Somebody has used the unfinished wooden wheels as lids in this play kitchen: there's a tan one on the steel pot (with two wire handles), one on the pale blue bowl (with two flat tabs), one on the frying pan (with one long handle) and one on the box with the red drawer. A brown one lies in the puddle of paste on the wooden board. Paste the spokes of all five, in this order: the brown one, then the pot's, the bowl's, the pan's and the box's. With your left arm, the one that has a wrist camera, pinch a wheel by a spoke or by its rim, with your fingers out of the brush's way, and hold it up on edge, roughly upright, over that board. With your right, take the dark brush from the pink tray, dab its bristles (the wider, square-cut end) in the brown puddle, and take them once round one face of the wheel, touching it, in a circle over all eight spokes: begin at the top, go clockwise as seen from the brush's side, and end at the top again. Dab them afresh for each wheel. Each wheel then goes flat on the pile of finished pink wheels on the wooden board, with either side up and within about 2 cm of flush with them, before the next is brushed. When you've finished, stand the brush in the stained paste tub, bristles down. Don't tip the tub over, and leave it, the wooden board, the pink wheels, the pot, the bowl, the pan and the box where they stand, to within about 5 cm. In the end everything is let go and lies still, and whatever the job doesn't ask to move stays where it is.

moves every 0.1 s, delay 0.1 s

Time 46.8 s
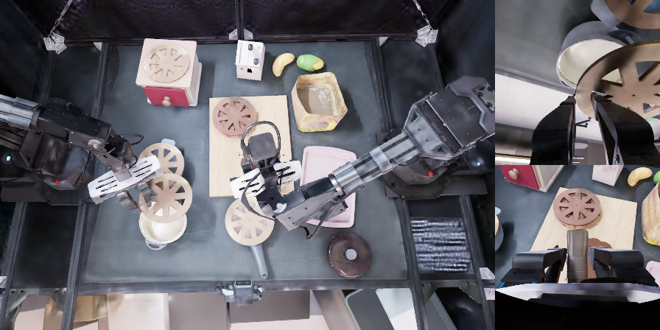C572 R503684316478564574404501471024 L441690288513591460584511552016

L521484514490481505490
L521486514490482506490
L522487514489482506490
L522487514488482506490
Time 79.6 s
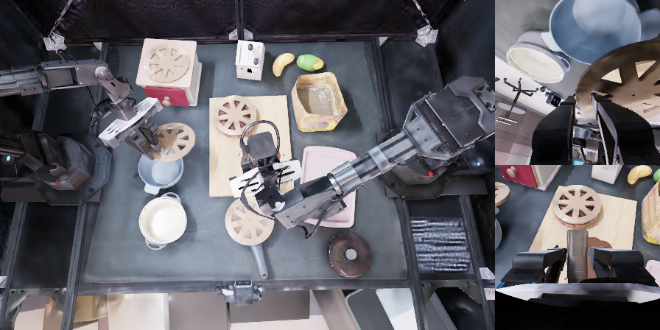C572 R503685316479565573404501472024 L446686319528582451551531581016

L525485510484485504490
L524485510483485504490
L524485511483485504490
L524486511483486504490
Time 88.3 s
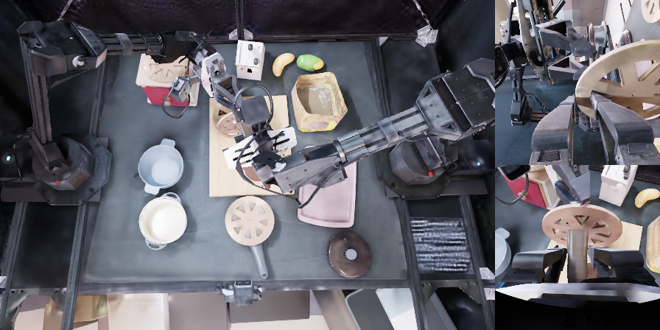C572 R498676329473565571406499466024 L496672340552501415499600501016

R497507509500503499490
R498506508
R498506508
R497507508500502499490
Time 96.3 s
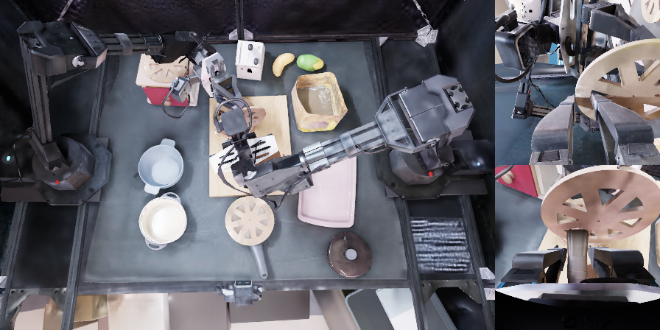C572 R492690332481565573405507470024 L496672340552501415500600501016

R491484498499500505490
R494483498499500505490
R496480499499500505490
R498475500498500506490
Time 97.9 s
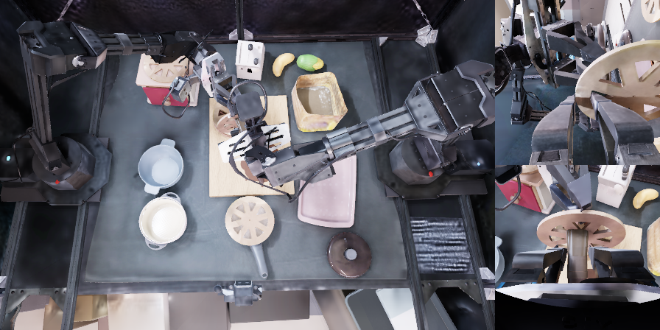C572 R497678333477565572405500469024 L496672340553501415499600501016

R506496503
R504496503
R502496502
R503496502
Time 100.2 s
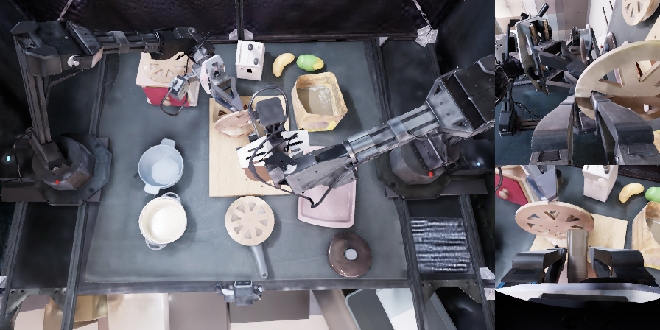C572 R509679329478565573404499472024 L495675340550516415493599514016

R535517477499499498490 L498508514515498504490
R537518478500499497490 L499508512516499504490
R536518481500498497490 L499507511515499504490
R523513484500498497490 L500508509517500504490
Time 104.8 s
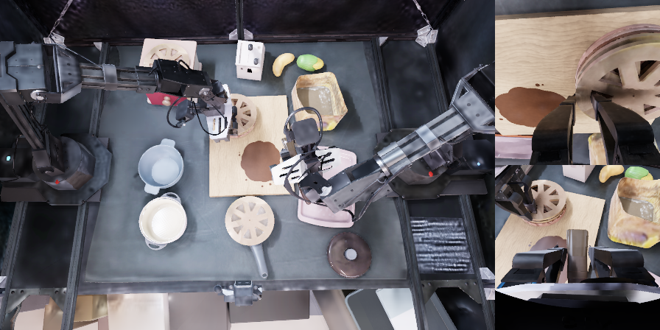C572 R524685322480566572404501472024 L491710345523597497499504600016

L500502498500500500510
L500502498500500500507
L500502498
L499499498
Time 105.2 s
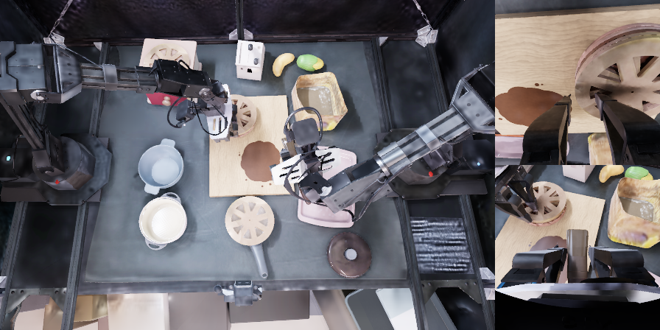C572 R524685322479566572404501472024 L491710345523597497499503600025

L499497498
L499484495500501499500
L500471492501502497500
L501468478501507496500
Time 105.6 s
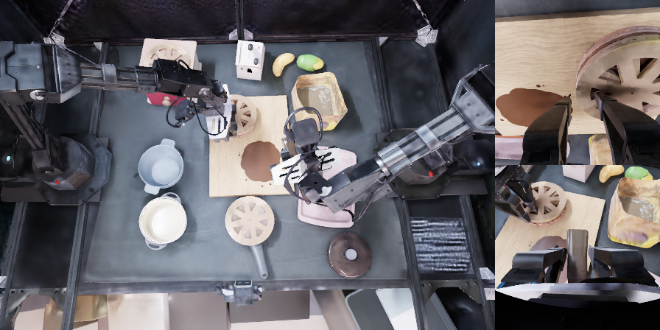C572 R524685322479566572404501472024 L490707345523597497500503600025

L502472466501512496500
L503479461501513496500
L501484459501514497500
L499489457501516498500
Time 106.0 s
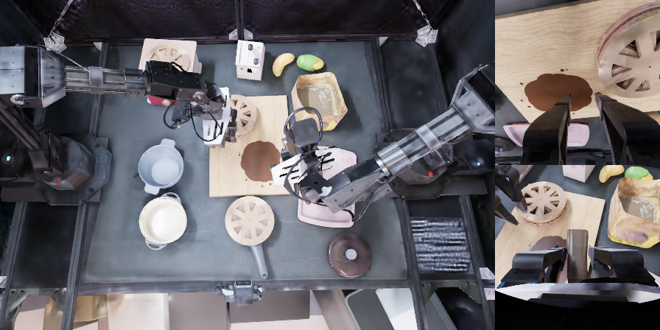C572 R524685322479566572404501472024 L491701335525597495513501599025

L498492461500514498500
L498492460500514498500
L498492458500516498500
L498493464501514499500
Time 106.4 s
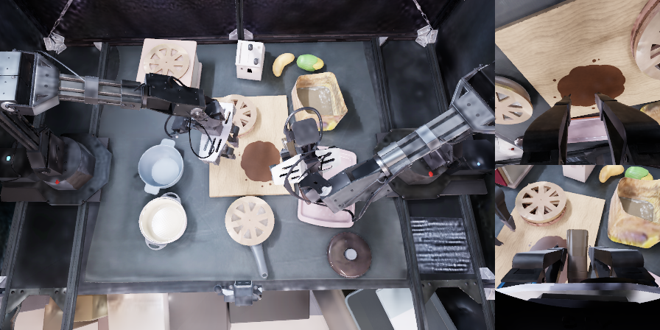C572 R524685322479566572404501472024 L491699322525596491531500595025

L498494461501514499500
L499494458501516498500
L500494465500514498500
L501494463500514498500
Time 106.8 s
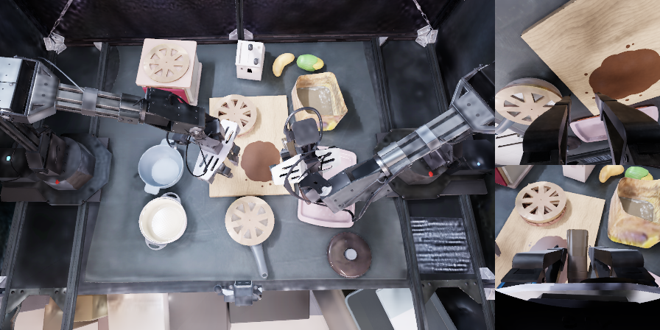C572 R524685322479566572404501472024 L490700310523597488547500588025

L502494459500515498500
L502496464500513498500
L501498460500514498500
L501499458500515498500
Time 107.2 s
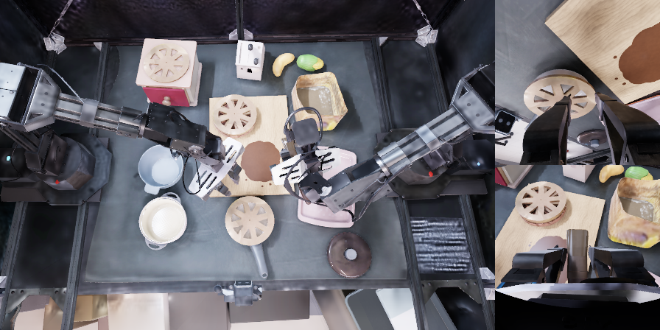C572 R524685322479566572404501472024 L490699299522596485560498580025

L501499461500514498500
L501500459500514499500
L501502460500513499500
L501502461500512499500
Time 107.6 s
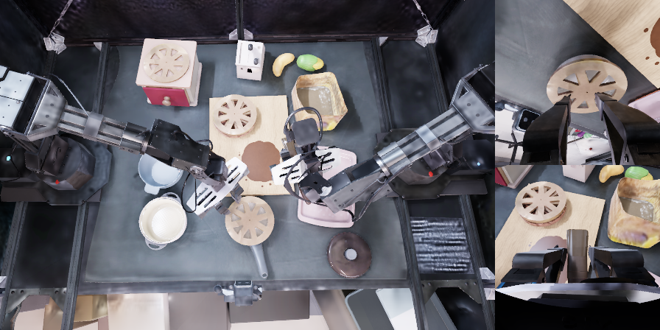C572 R524685322479566572404501472024 L491701287520597483572498569025

L500501469500510499500
L501505478499506499500
L502508484499504499500
L502509486500503500500
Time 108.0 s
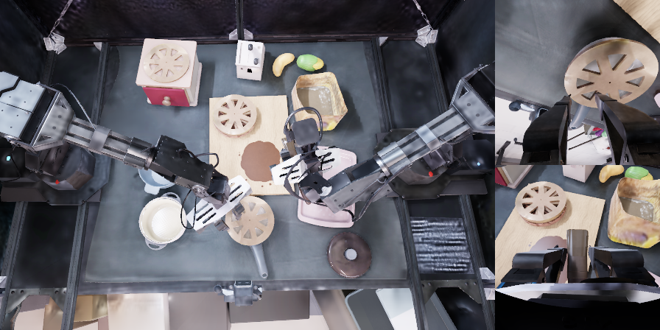C572 R524685322479566572404501472024 L491704280517597481578498563025

L501508487
L501506487
L502504488499502499500
L502503489
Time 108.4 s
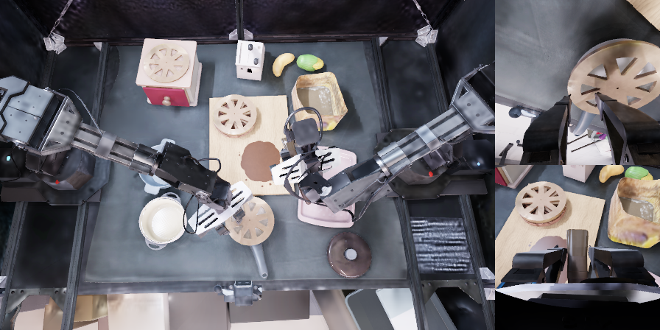C572 R524685322479566572404501472024 L491707278516597481579499562025

L502503490499503499500
L502503489500503499500
L501500490
L502497491
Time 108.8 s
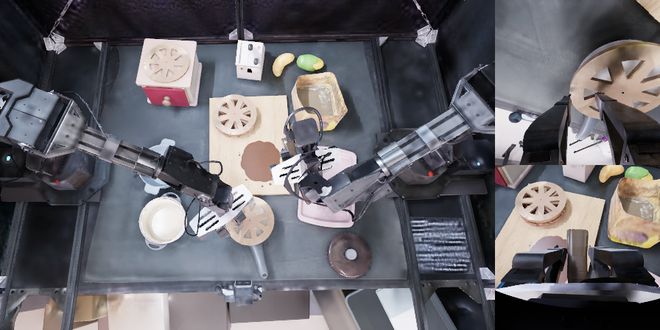C572 R524685322479566572404501472024 L490710277515597481580499560025

L502496493
L502496494
L503496494
L502496494
L502497495
L500498497
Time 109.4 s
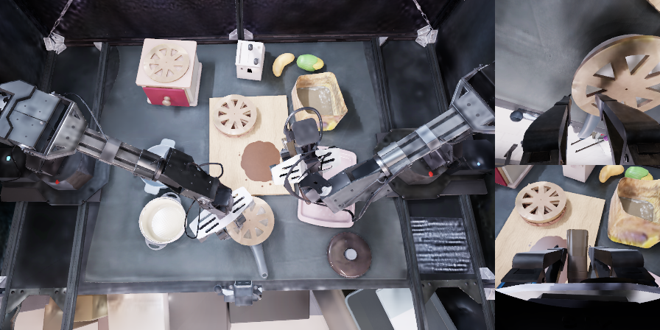C572 R524685322479566572404501472024 L491709275516597481580499560025

L501499498
L501499499
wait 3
L499502500
L498505500500500501500
L498506500
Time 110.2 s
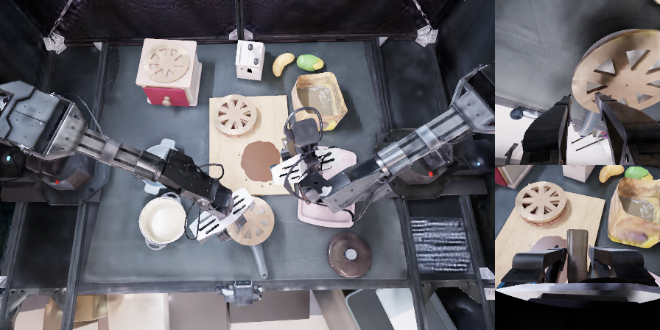C572 R524685322479566572404501472024 L491709275517597481580498559025

L497507500
L497508500500500502500
L496507501
L496506501
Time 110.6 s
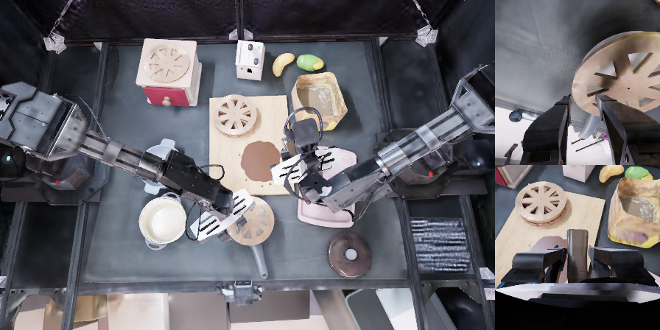C572 R524685322479566572404501472024 L491711275516597481580499560025

L497505501
L497504501
L497504501
L497503501
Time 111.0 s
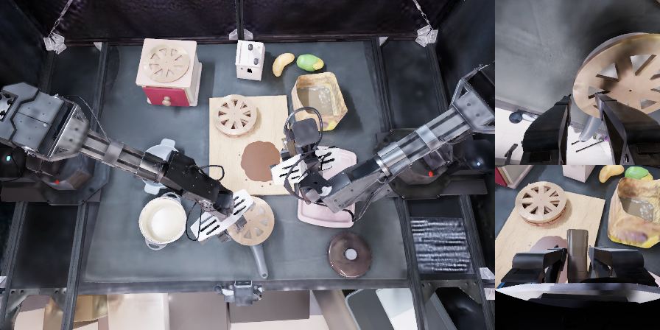C572 R524685322479566572404501472024 L491711275515597480580499560025

L497503502
L498502501
L498502501
hold
hold
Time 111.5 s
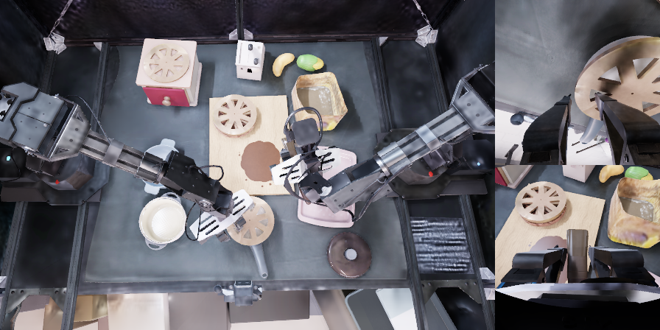C572 R524685322479566572404501472024 L490712275515597481580500560025

hold
hold
L501499500500500500475
L501499500500500500475
L501499500500500500485
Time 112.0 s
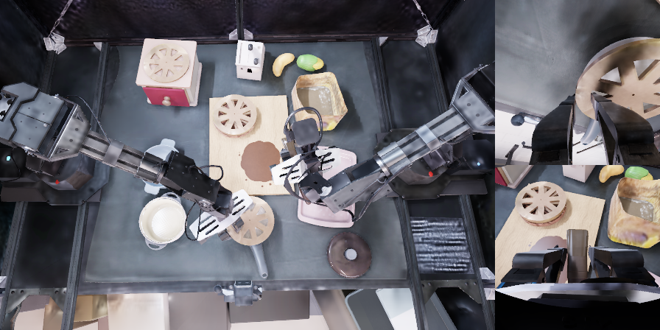C572 R524685322479566572404501472024 L490712275515597481580500560016

L501499500500500500485
L501499500500500500485
L501488500
L501476501499499500490
L503463505494494500490
L506453509489489500490
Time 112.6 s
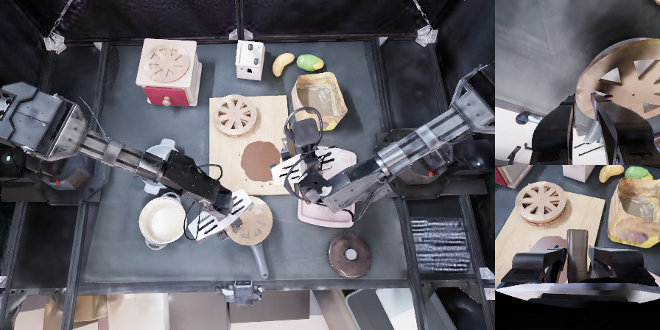C572 R524685322479566572404501472024 L489708275512597479580503560016

L508463511491489499490
L509467516490487501490
L508467518487485503490
L508466523485483504490
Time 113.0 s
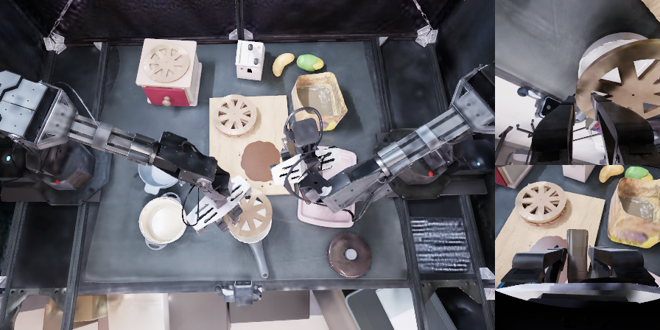C572 R524685322479566572404501472024 L489699279512594469571514569016

L509468526485482505490
L508472525485483506490
L507474524484483506490
L508475524483484506490
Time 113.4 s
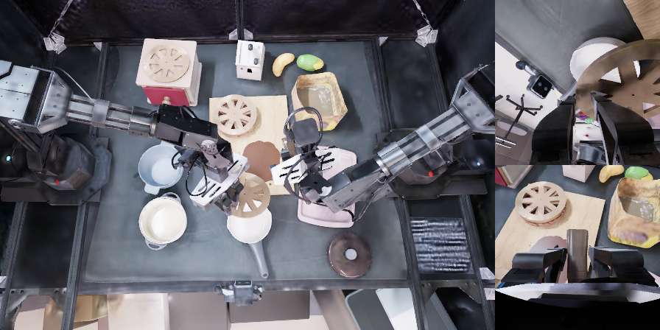C572 R524685322479566572404501472024 L490691289512588453552535578016

L507477524483484506490
L507478524483485507490
L507480524482485507490
L507482524482485507490
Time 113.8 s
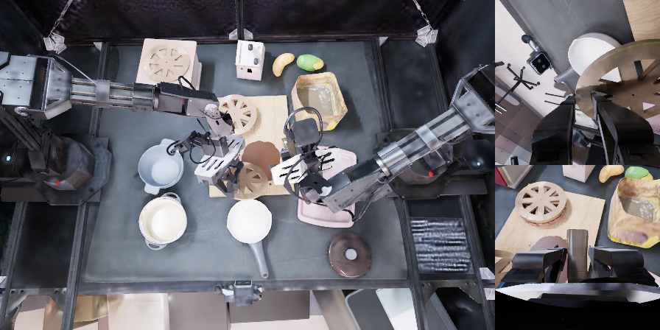C572 R524685322479566572404501472024 L491686296514579440538552577016

L506485524482485507490
L506487524481486508490
L505490523480486508490
L505491524480487508490
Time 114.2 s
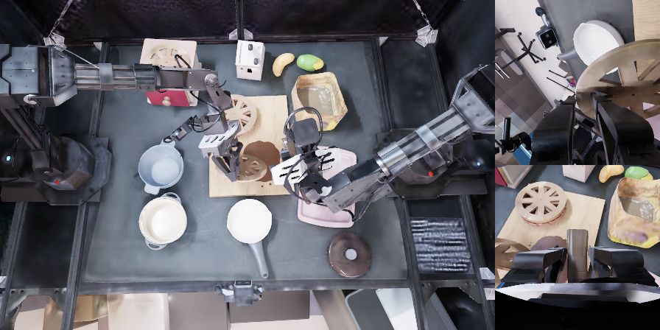C572 R524685322479566572404501472024 L493681305519566427523569568016

L504491525480487508490
L503492525479487508490
L503492525478487507490
L504492527478488507490
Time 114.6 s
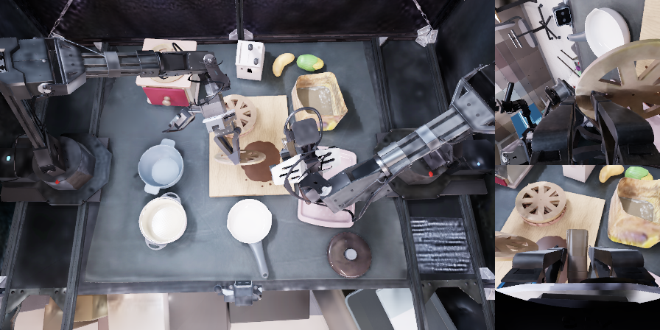C572 R524685322479566572404501472024 L493679313526549417510585552016

L504492527478488506490
R496506499498500499490 L504491529478488505490
R490513496495500497490 L504490530478488504490
R485520493490500496490 L505490533478488503490
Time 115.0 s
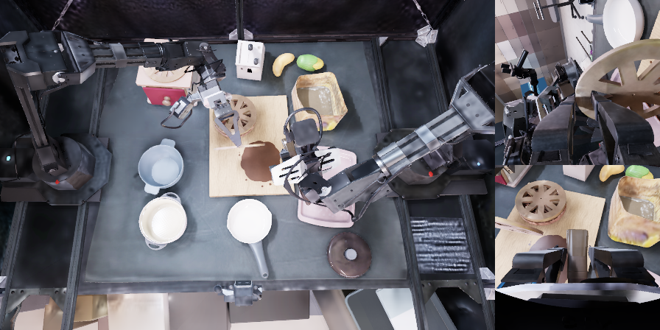C572 R523687321480568571404502471024 L494676322536528411501595531016

R482522494487500496490 L505490536478488503490
R482524494485501497490 L505490540479488501490
R482524494484501497490 L506489542480488499490
R486518495488500498490 L505491534485490499490
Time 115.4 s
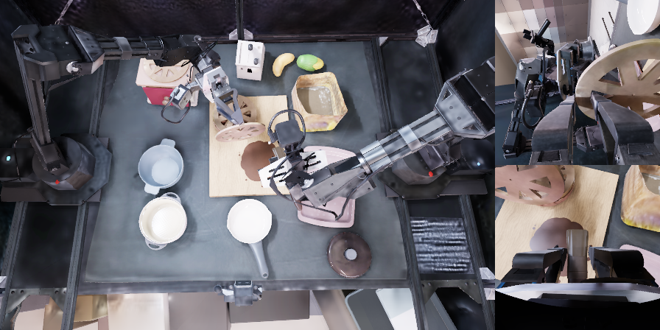C572 R518696319485581557404503471024 L496673336549505413500600506016

R484520494487500499490 L503494520491494500490
R484523493486500498490 L502496508496497501490
R486520495488500499490 L502496504
R490518498492501499490 L501497503
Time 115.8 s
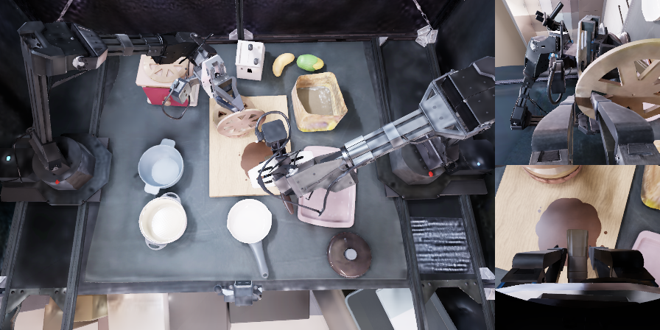C572 R514703317487588546404502471024 L496672339551502414500600502016

R492516497494500500490 L501496503
R493515497496500500490 L501497503
R494512498497500500490 L501497503
R495510499 L501498503
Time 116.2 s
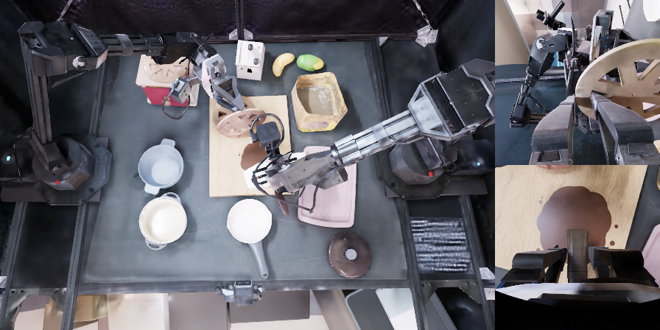C572 R512708316488590542404501471024 L496672339552501414499600501016

R495509499497500500490 L500498502
R495508499
R495507500498500500490
R495507499498500500490
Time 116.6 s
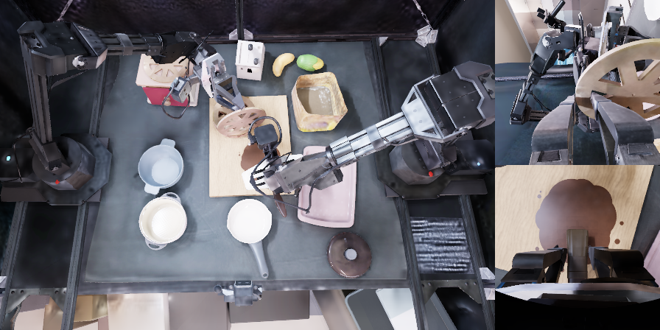C572 R512712315489591540404501471024 L496672339552501415499600500016

R496505500
R496502500
R497499500
R497499500
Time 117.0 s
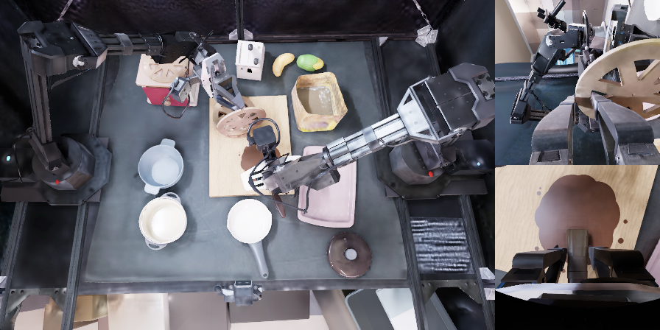C572 R511713315489591539404501471024 L496672339552501415499600500016

R497499500
R497499500
R498499500
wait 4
R499502500
R499504500
R499505500
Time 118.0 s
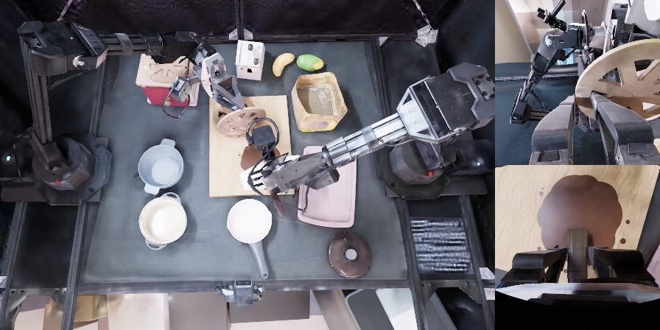C572 R511713315489591539404501470024 L496672339552501415499600500016

R500505501
R500504501
R501504501
R501505502
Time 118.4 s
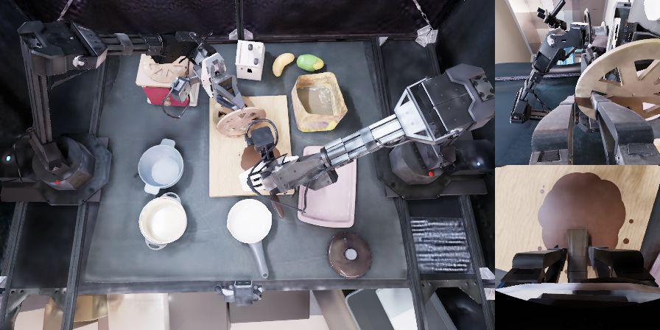C572 R510714315488592539405501470024 L496672339552501415499600500016

R502505502
R502505502
R503506501
R503506501
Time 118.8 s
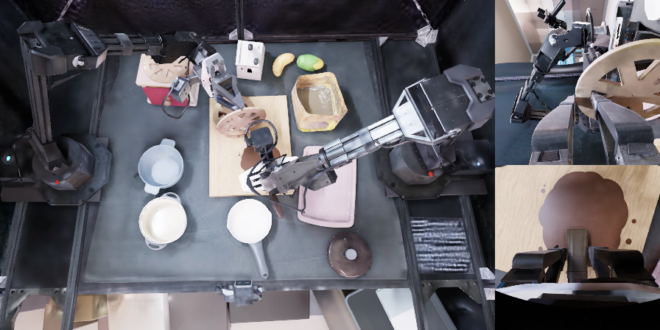C572 R510715315488592538405500470024 L496672339552501415499600500016

R503506501
R500500500
R500500500500500500490
hold
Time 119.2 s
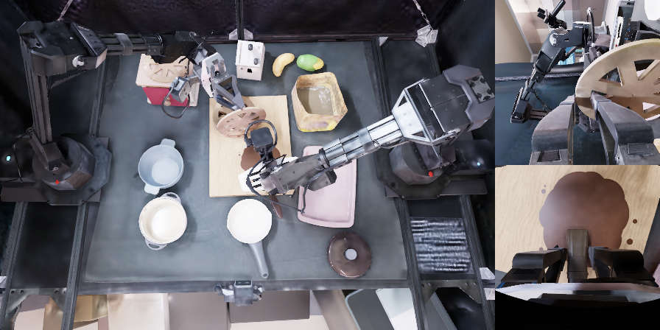C572 R509715315488591539404500470024 L496672339552501415499600500016

hold
R498479502505497503490
R495458503509494505490
R490443504515491506490
R486440502518490507490
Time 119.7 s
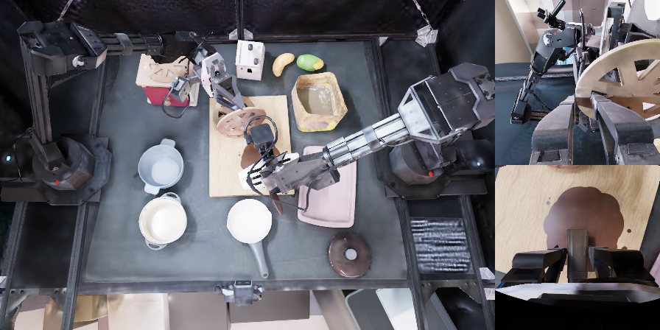C572 R508706317483587546406500466024 L496672339552501415499600500016

R483440505520492507490
R482439507521494507490
R482441517518497508490
R482443525514500508490
